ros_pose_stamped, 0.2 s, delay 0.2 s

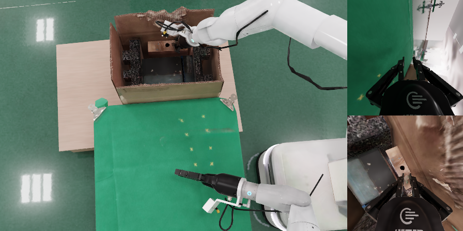R 448 -600 13, 28 -37 -89, -47 -86 21, 19. L 468 -25 90, 86 -30 -41, 38 -14 91, 29. Camera 497 59 1327, -2 -24 -97, -100 6 0
right_pose: {position: {x: 0.4477, y: -0.5998, z: 0.0126}, orientation: {x: 0.946, y: -0.218, z: 0.183, w: 0.154}}
right_gripper: {position: 0.0187}
left_pose: {position: {x: 0.4677, y: -0.0254, z: 0.0900}, orientation: {x: 0.685, y: 0.484, z: 0.315, w: 0.444}}
left_gripper: {position: 0.0294}

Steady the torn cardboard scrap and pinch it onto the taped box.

right_pose: {position: {x: 0.4474, y: -0.6005, z: -0.0023}, orientation: {x: 0.946, y: -0.220, z: 0.183, w: 0.150}}
right_gripper: {position: 0.0148}
left_pose: {position: {x: 0.4682, y: -0.0254, z: 0.0904}, orientation: {x: 0.685, y: 0.484, z: 0.314, w: 0.445}}
left_gripper: {position: 0.0300}
